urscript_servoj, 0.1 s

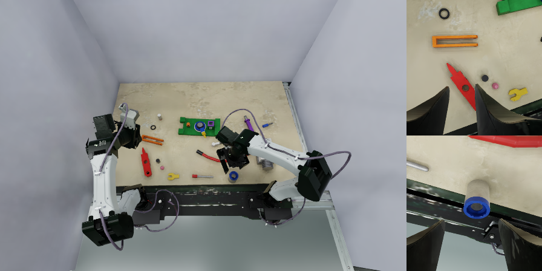R joints 49 80 57 -61 -1 30, 130 -125 106, 5 11 -99, 31 -95 -8, 69. L joints 13 53 57 -53 24 24, 238 303 216, 67 -25 -70, -34 -94 1, 33. Camera -163 8 966, 48 0 -88, -1 -100 -1
servoj([0.8587, 1.3941, 1.0027, -1.0662, -0.0192, 0.5318]) # right
rq_move(56) # right
servoj([0.2294, 0.9187, 0.9883, -0.9226, 0.4116, 0.4177]) # left
rq_move(160) # left

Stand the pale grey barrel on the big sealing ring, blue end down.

servoj([0.8855, 1.3411, 0.8856, -0.9942, -0.0011, 0.5840]) # right
rq_move(55) # right
rq_move(158) # left
